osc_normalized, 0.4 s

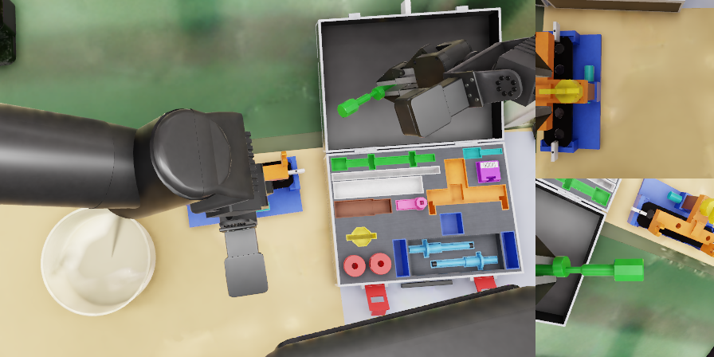R 385 -174 233, 32 43 -84, 89 18 43, 10. L 278 71 184, 0 -1 -100, 7 100 -1, 26. Camera 190 50 904, 15 -3 -99, -22 -98 0

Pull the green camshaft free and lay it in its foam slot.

[-0.099, -0.024, -0.189, -0.121, 0.188, -0.115, 1.00, 0.001, -0.003, 0.001, -0.004, -0.001, -0.003, 0.54]
